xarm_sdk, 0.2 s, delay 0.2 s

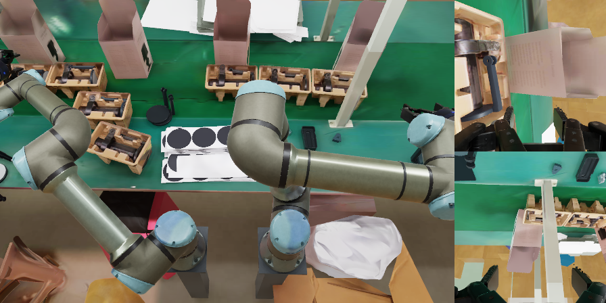R 305 -535 430, 85 2 -53, -2 100 0, 87. L 683 876 224, 86 -3 -50, 50 -8 86, 52. Camera -337 -1 1218, 52 2 -85, 2 -100 -1
right.set_servo_cartesian([304.5, -535.1, 430.3, -180.0, 58.2, -178.7])
right.set_gripper_position(844)
left.set_servo_cartesian([682.6, 875.7, 224.4, 120.2, -3.3, 86.0])
left.set_gripper_position(505)

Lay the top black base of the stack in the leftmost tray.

right.set_servo_cartesian([304.5, -535.2, 430.2, -179.9, 58.2, -178.7])
right.set_gripper_position(850)
left.set_servo_cartesian([675.3, 876.9, 235.6, 120.1, -3.3, 86.0])
left.set_gripper_position(584)
